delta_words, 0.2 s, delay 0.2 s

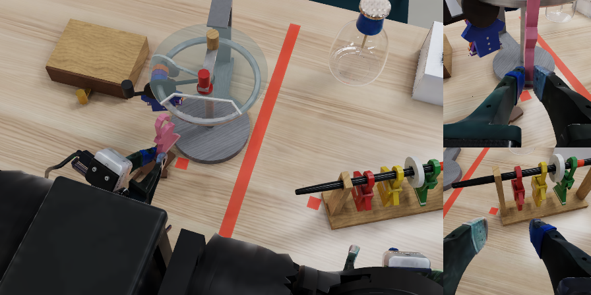R 186 660 193, 6 41 91, 100 0 -7, 38. L -89 700 345, 59 14 80, 80 0 -59, 8. Camera 800, 0 89 45, 100 0 0

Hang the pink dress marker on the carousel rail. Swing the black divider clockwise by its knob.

R right 1 tipaway 0 open 1 L right 6 down 8 away 5 ccw 1 close 8
